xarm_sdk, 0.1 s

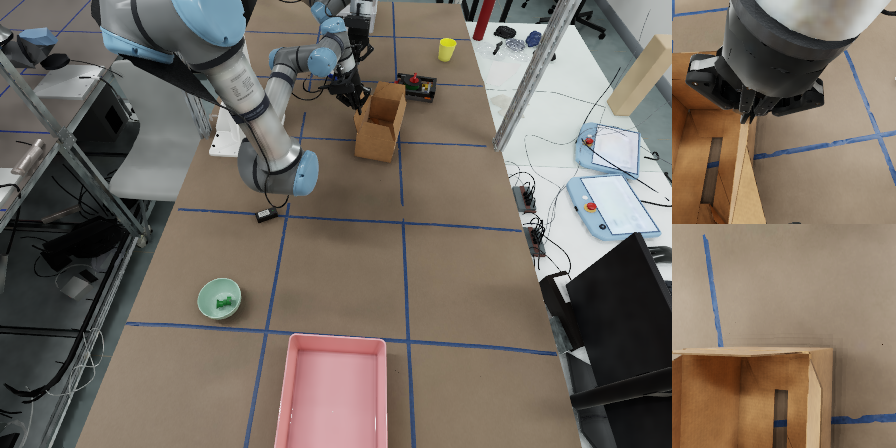R 428 -21 157, 30 -7 -95, -93 19 -31, 4. L 402 116 238, -8 -42 -90, -98 18 0, 0. Camera 413 -1115 1010, -4 57 -82, 100 6 0
right.set_servo_cartesian([427.6, -21.1, 157.2, -161.9, -0.4, -101.6])
right.set_gripper_position(35)
left.set_servo_cartesian([402.5, 115.9, 237.9, 180.0, -25.3, -100.3])
left.set_gripper_position(0)

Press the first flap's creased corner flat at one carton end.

right.set_servo_cartesian([427.6, -22.1, 157.1, -161.8, -0.5, -101.7])
right.set_gripper_position(0)
left.set_servo_cartesian([417.8, 102.9, 233.6, 180.0, -25.4, -100.4])
